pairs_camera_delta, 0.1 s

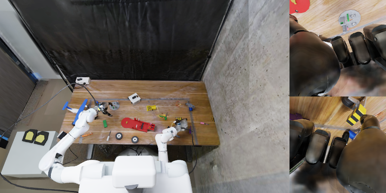R 322 215 1396, -1 -6 100, -100 1 -1, 36, tips -29 -138 240, -28 -184 241, -7 -144 142, 13 -146 138, 32 -150 128. L -296 132 1326, 31 56 77, -16 -77 62, 95, tips -45 118 232, -49 229 232, -12 152 144, 5 158 133, 24 162 123. Camera 1373, 2 -55 -83

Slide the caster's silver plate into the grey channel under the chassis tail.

R: position x=-3 y=+2 z=+5 rotation rx=-0.5 ry=-0.4 rz=+0.3 grip=+3 thumb thumb_x=+0 thumb_y=+0 thumb_z=+0 index index_x=+0 index_y=+0 index_z=+0 | L: position x=+0 y=+0 z=+0 rotation rx=+0.0 ry=+0.1 rz=+0.0
